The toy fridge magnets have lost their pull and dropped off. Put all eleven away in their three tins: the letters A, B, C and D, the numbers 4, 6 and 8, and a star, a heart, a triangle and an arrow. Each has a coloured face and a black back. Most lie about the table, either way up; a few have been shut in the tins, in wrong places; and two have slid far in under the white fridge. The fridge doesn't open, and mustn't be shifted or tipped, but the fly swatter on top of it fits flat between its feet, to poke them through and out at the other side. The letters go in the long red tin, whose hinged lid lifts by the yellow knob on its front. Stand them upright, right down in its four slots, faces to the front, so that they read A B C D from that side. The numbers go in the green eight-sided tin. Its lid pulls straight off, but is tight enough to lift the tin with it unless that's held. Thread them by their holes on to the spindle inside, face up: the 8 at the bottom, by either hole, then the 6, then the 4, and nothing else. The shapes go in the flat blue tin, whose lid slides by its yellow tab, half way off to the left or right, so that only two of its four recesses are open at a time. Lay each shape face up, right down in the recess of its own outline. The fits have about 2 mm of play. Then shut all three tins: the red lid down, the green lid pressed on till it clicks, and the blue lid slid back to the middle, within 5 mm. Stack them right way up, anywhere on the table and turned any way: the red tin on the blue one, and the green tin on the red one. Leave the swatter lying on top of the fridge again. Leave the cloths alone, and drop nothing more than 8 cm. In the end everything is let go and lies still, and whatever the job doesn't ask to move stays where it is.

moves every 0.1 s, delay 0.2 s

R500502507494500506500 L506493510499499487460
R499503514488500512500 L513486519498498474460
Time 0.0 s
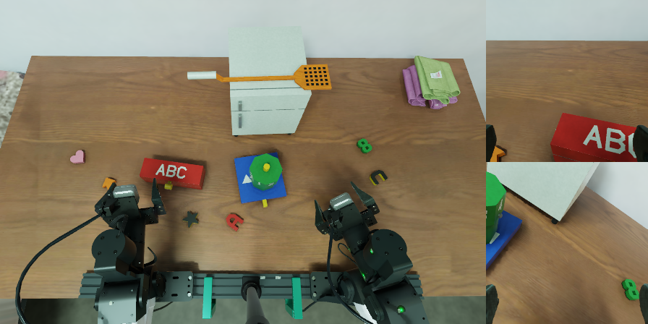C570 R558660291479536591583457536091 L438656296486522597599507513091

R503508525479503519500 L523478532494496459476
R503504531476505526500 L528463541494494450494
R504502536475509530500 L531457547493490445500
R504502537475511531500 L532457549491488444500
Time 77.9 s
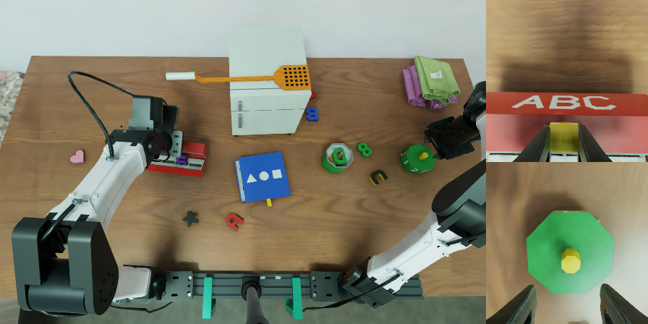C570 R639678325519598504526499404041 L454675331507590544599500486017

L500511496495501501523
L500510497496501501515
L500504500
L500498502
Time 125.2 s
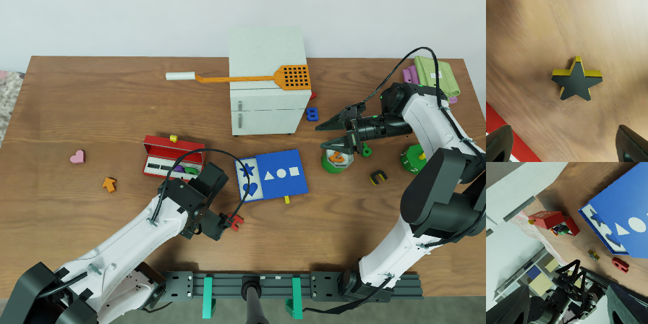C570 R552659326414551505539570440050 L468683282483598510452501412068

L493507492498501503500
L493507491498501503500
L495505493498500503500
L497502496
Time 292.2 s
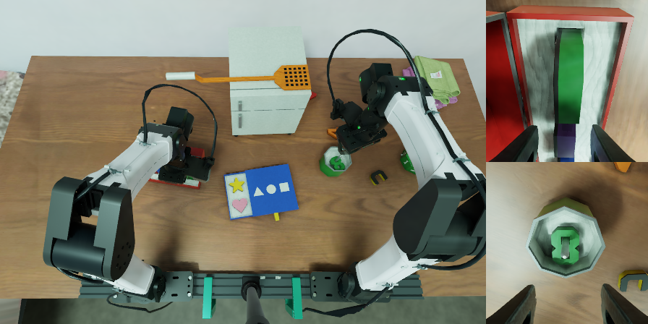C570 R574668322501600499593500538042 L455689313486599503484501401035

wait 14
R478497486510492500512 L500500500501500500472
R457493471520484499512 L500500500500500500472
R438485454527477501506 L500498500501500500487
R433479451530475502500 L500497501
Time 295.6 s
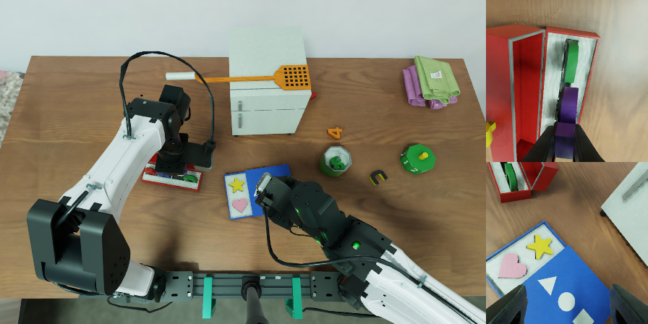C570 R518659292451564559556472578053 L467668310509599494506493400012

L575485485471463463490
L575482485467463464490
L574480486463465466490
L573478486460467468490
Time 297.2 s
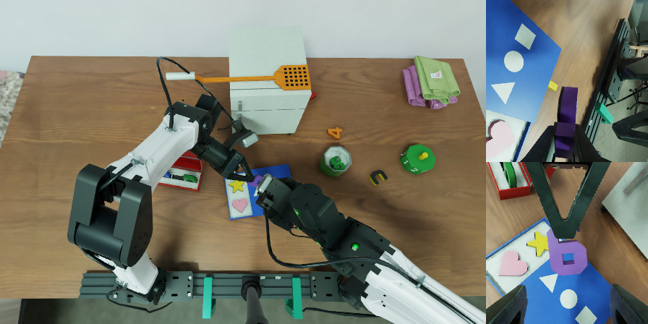C570 R518660292451564559557472577053 L508664300574558466536423448012

hold
L499500501501500500490
R498502503500499498500
R496503506501498496500 L499500501501500500504
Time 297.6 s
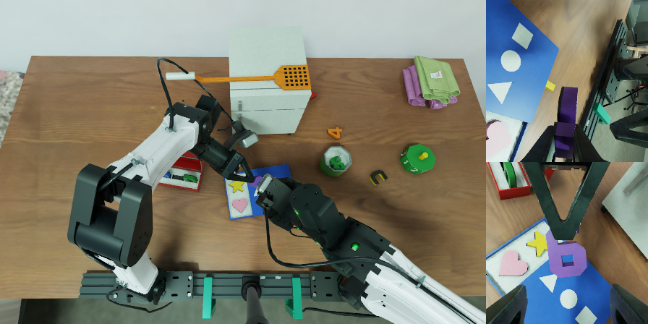C570 R518660292451564559557472577053 L508664300574558466536422448012

R493507509501496494500
R491508512501494493500 L499500501501500500490
R490507513501494493500 L500500500
R490503514502495495500 L500500500501500500504
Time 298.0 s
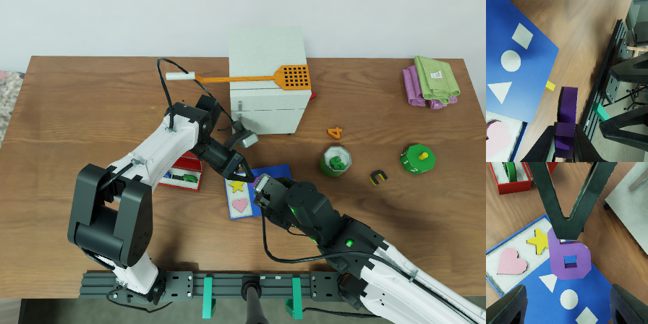C570 R517665294454568557553470579053 L509664300574558466536423448012

R490500514502497498500
R491500513 L499500500500500500490
R492498512
R493496511 L500499500500500500504
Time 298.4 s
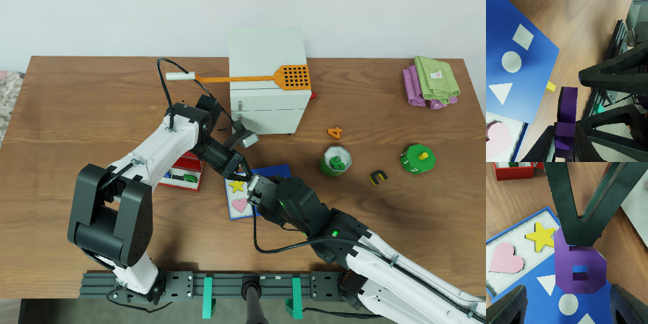C570 R515668296455570556549467581053 L509664300574558466536423448012

R494494509
R495492508 L500499500500500500490
R496490508
R496490508 L500499500500500500504
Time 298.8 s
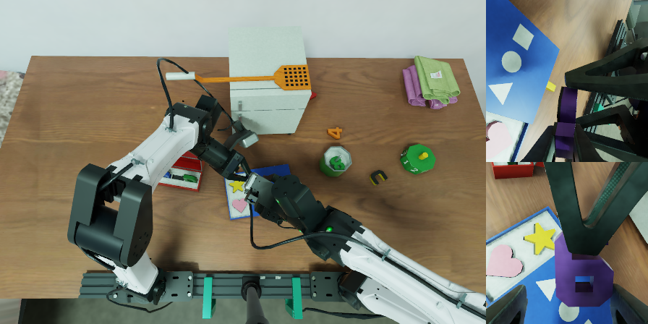C570 R514669296455570555549467581053 L509664300574558466536423448012

R495490508
R495490508
R497493506 L500499500500500500490
R499496504
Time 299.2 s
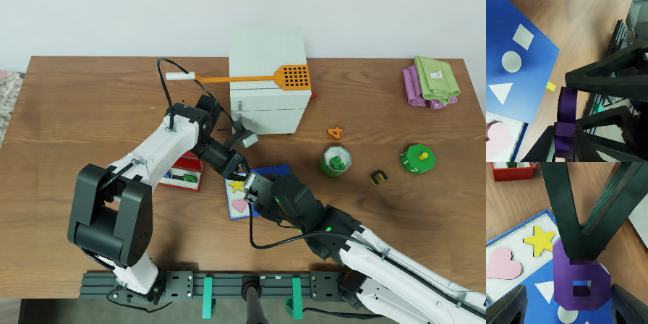C570 R513668297455569556549467581053 L509664300574558466536423448012

R500499502 L500499500501500500504
hold
hold
L500499500500500500490
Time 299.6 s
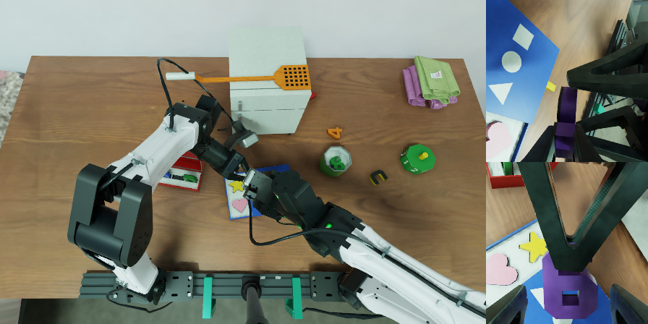C570 R513667298454569556549467581053 L509664300574558466536423448012

R500500500500500500471
R500500500500500500471 L500499500500500500504
R500500500500500500487
R500500500500500500494
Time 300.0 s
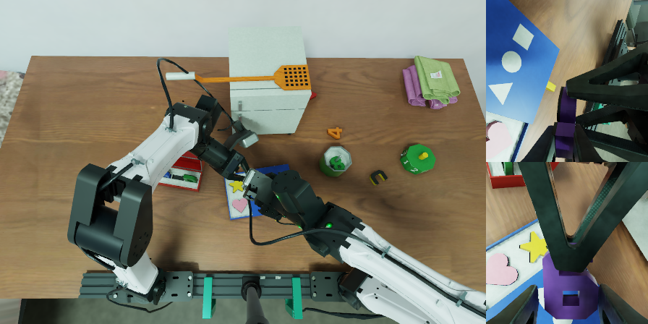C570 R513667298454569556549467581031 L508664300574558466536423448012

R500500500500500500494 L500499501501500500490
R500500499500500500494
R500500500500500500504 L500499500500500500504
hold
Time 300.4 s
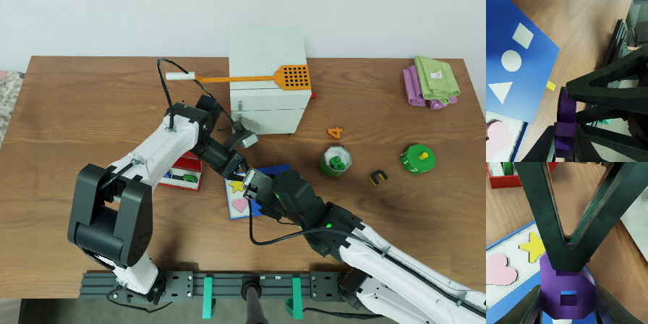C570 R513667298454569556549467581031 L508664300574558466536423448012

hold
L500500501501500500490
hold
L500500500500500500504
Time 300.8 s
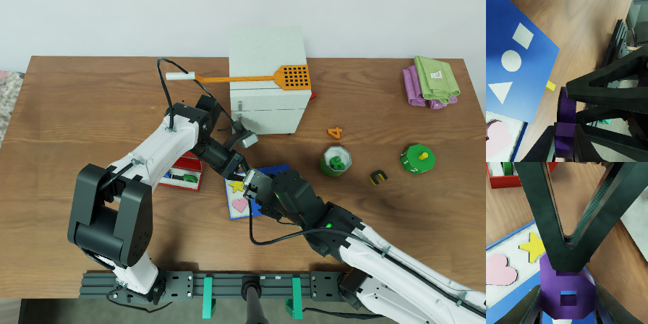C570 R513667298454569556549467581031 L508664300574558466536423448012

hold
L500500500500500500490
hold
L500500500500500500504
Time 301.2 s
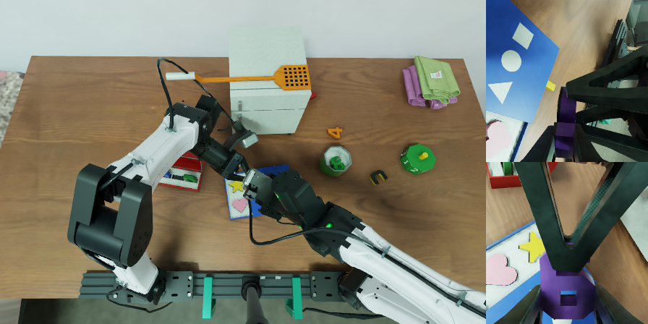C570 R513667298454569556549467581031 L508664300574558466536423448012

hold
R500499500 L500500501500500500514
R499498500501500501500 L500500500500500500514
R502493498 L500499502501500500509
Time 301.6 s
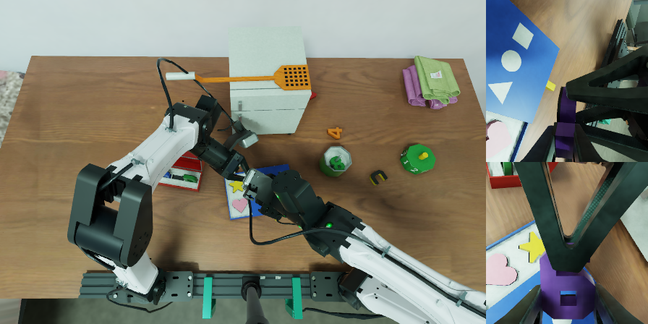C570 R513667298454569556549467581031 L508664300574558466536423448020

R505488496 L500499503
R516487498497507502500 L495496505
R524485502494514504500 L491493507502501500500
R543493515486529505500 L485489511503501500500
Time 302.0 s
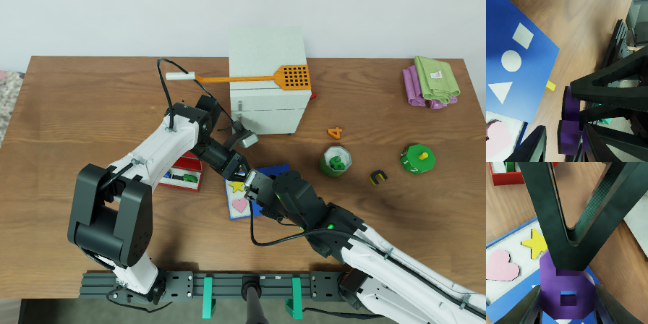C570 R514666297455570555549468581031 L508664300574557465536422449025

R556499526480542506500 L479488514504501501500
R563503532478549507500 L488490507497498512515
R564506533477552508500 L498493499491496523515
R565507532478553508500 L511501490485491537507
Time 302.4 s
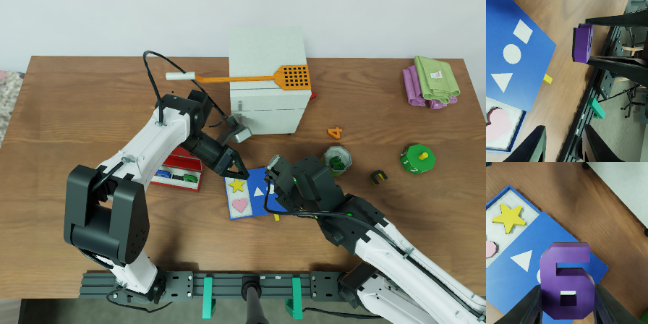C570 R532666303474581553576483563031 L503658302573559466538422450032

R564507532480554508500 L520508483482487547500
R564507531481554508500 L523518480485479552500
R564508530482555508500 L522527482490473554500
R559510528484551507500 L520531483498466552500
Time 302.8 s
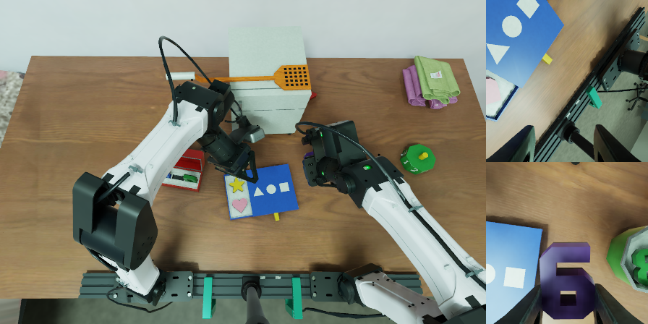C570 R558669315499593536600499506031 L512656294546580461571441463039

R554512525486547505500 L520530486506463549500
R534517515492530503500 L521531487514459542500
R516520506496515500500 L523533490521456536500
R505514499498506499500 L519542490522458529500
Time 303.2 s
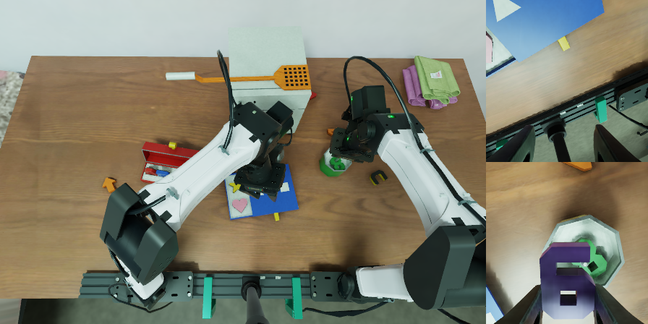C570 R573672322506598521594502466031 L521661285520594472595475481039

R502510495498503499500 L513551489522460525500
R502509494497503499500 L501550495514473519500
R502509493497502499500 L494543500508486513500
R502509493497502499500 L490529504504494509500
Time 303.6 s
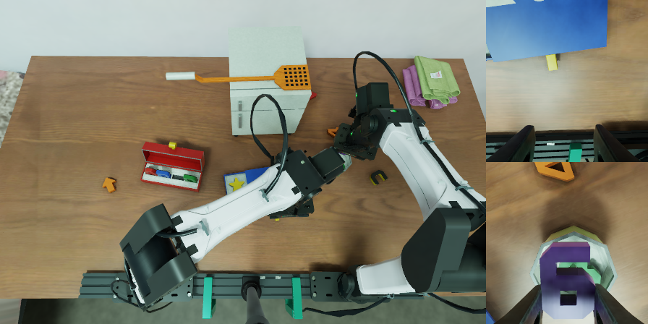C570 R574673324506597522593503463031 L531672278506600497599495510039

R502509493497502498500 L490520505502497508500
R502509493497502498500 L491516504502497507500
R502507495498501498500 L492516504501498507500
R501504497 L492515504501498507500
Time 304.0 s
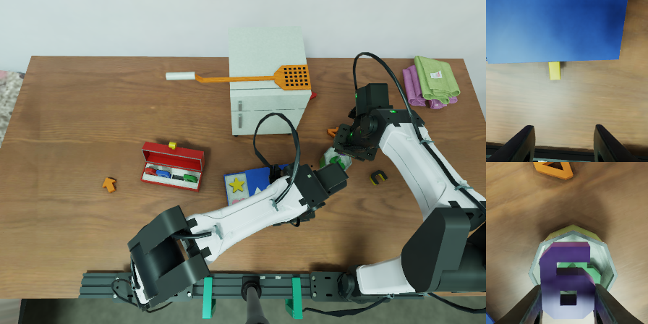C570 R574675323507598520592502461031 L530674279504600498599496512039

L493515503501498507500
L494512503501498505500
L496507502501499503500
L497503501
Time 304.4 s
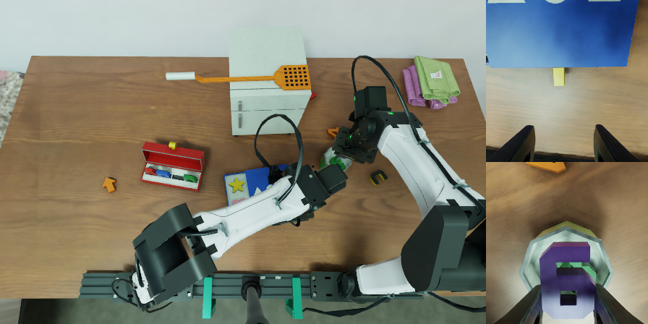C570 R575676322508598519592500461031 L529678279500600499599500514039

L498502500
hold
hold
hold
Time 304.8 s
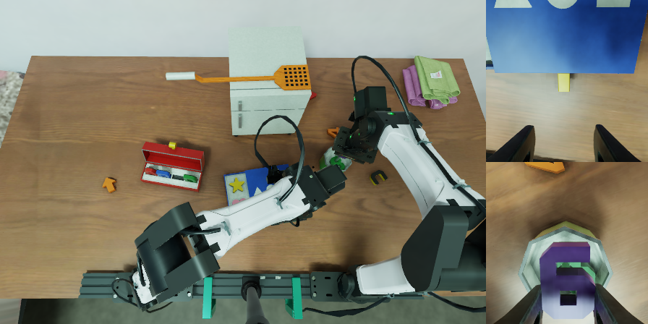C570 R575676322508598519592500461031 L528678280499600500599501514039

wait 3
R499501499
R498503497500500499500
R497504497
R498503498501500498500
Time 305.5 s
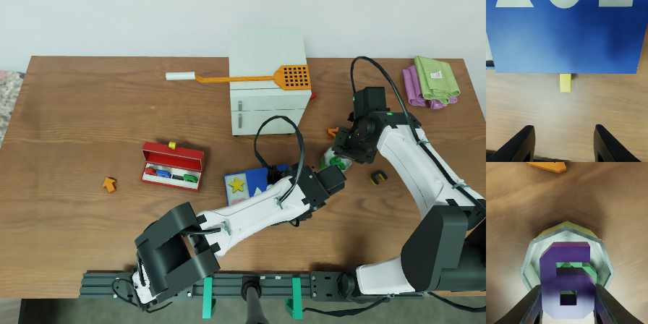C570 R574677322508598519592500461031 L528678279498600500599502514039

hold
hold
R501497500
R501496500
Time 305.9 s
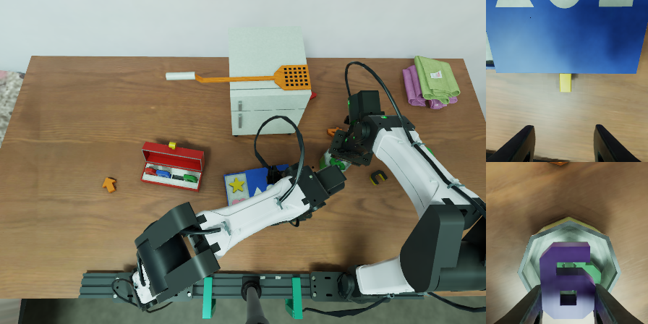C570 R574678321509598519592498462031 L528678279498600500599502514039

R500497500
R500496500
R500496500
R500496501
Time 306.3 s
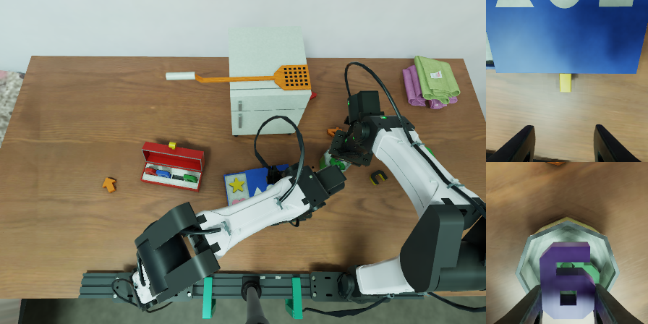C570 R574678321510598519592498461031 L528678279498600500599502514039

hold
hold
hold
R500501500
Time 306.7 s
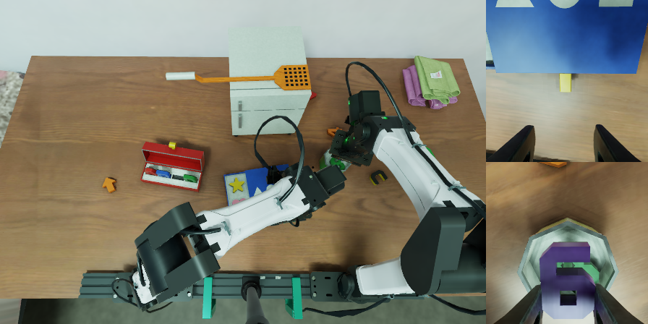C570 R574678321510597520592499461031 L528678279498600500599502514039

R500502500499500500500
R500505500
R500507500498500500500
R500508499
R500510499497500500500
R500512499497500500500
R500514499497500500500
R500517498497500500500
R500520498497500499500
R500519497496500499500
R500520497496500500500
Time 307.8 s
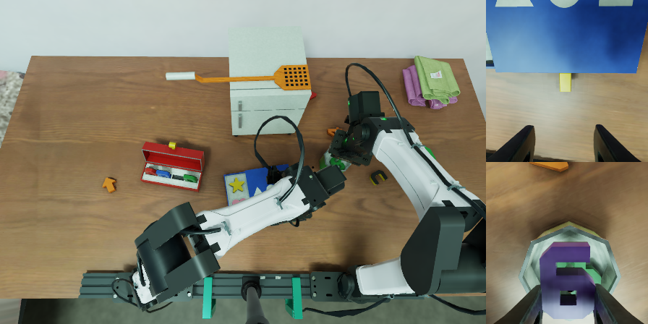C570 R574679322510597521592499461031 L528678279499600499599502514039

R501521498496500500500
R500521497496500500500
R500520496496500500500
R500519497
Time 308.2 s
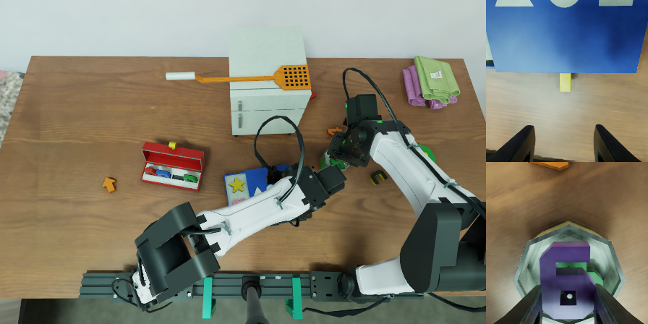C570 R574682322511597522592499461031 L528678279499600499599502514039

R500518497497500500500
R500518497497500500500
R500518497497500500500
R500516497497500500500
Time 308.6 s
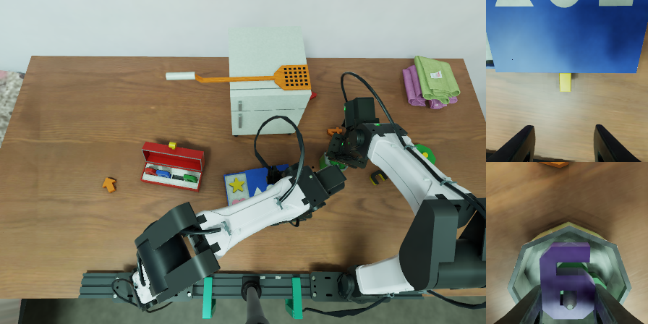C570 R574684322511597522592499461031 L528678279499600499599502514039

R500514497496500500500
R500512496496500500500
R500512497496500500500
R500511497496500500500
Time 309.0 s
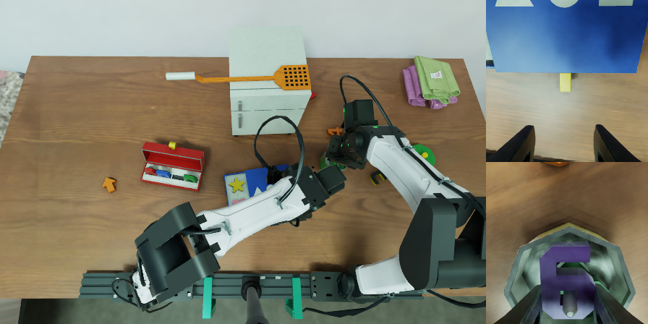C570 R574685322511597522592499461031 L528678279499600499599502514039

R500511497496500500500
R500509497
R500505499
R500503499
hold
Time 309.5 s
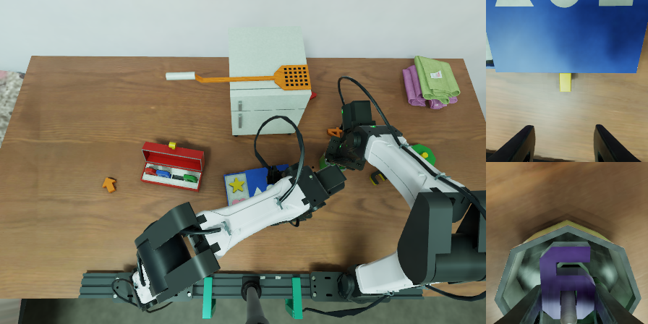C570 R574687321511597520592498461031 L528678279499600499599502514039

hold
hold
R500501499500500500514 L498509500500499501500
R500501499500500500511 L496519500499498501500
R500499501500500500505 L496524500
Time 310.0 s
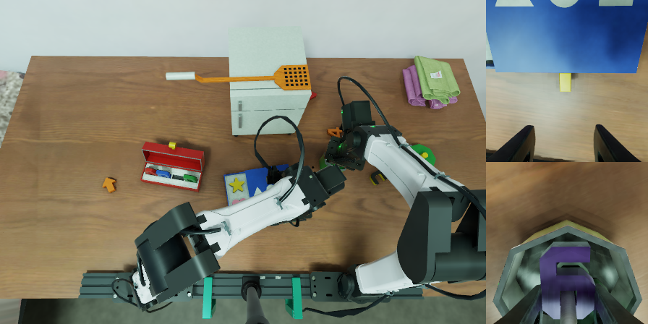C570 R574688321511597520592498461036 L528679279498600499599502514039

R500495504502500500500 L497525499
R500485504 L498524500
R500475504 L499523501
R500460506503500500500 L500522501
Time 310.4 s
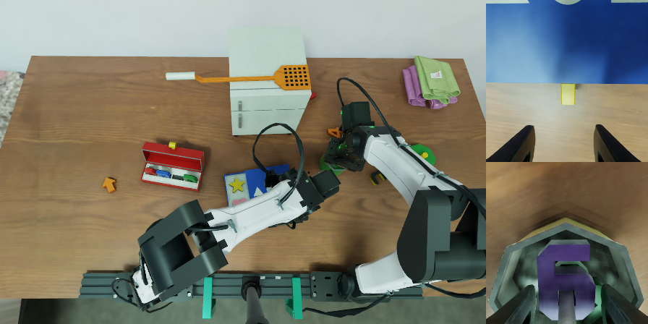C570 R574688321511598519592497461042 L528686279498600499599502514039

R500447511506500500500 L500522501
R500440515508502501500 L500519501500499500500
R501440516508505502500 L500515502
R504462526506523506518 L500509502
